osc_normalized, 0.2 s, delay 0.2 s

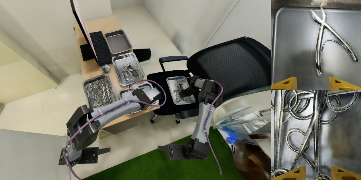R 442 -467 -195, 4 13 -99, 23 -97 -11, 21. L 301 -18 86, 46 18 -87, 35 -94 -2, 28. Camera 48 -9 736, 45 -2 -89, -3 -100 0

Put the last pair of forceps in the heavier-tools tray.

[0.001, -0.001, 0.015, 0.000, 0.000, 0.000, 0.54, 0.006, -0.005, -0.013, -0.006, 0.001, 0.000, 0.38]
